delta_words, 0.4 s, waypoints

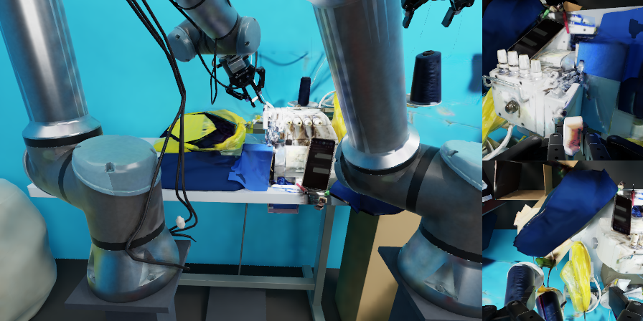R 439 -59 729, 5 88 48, -100 3 5, 88. L 49 144 874, 47 84 26, -87 49 -2, 22. Camera 374, 0 37 93, 100 -1 0

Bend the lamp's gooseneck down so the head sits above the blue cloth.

L left 19 down 7 away 24 tipaway 1 ccw 7 tipright 8 close 21
